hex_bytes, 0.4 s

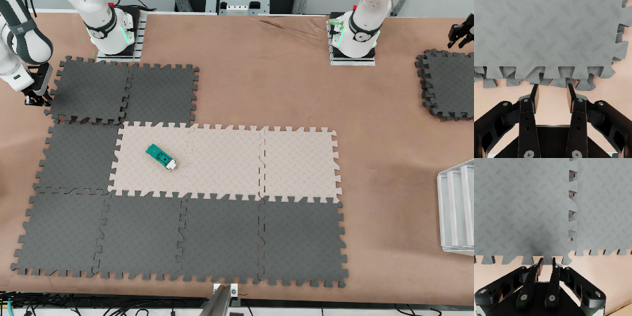R -757 979 574, -2 100 -5, -5 -5 -100, 26. L 887 960 816, 0 100 -7, -100 0 4, 42. Camera 1041, -1 95 32, 100 1 0

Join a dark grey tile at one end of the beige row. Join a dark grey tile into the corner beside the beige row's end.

81E7EB8367E58117E0FEB800800800800800800860
